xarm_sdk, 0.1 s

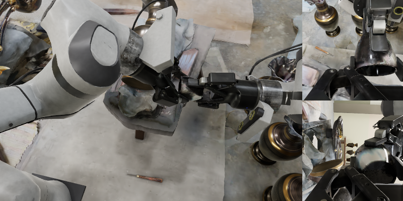R 322 -74 449, -13 99 3, -3 -4 100, 62. L 323 -64 447, 15 -71 -69, -99 -14 -8, 64. Camera 3 -46 899, 51 11 -86, 22 -98 0
right.set_servo_cartesian([321.8, -73.6, 449.0, 88.1, 2.2, -172.4])
right.set_gripper_position(606)
left.set_servo_cartesian([322.8, -63.9, 447.0, -173.4, -46.0, -86.9])
left.set_gripper_position(620)

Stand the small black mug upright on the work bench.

right.set_gripper_position(822)
left.set_gripper_position(230)
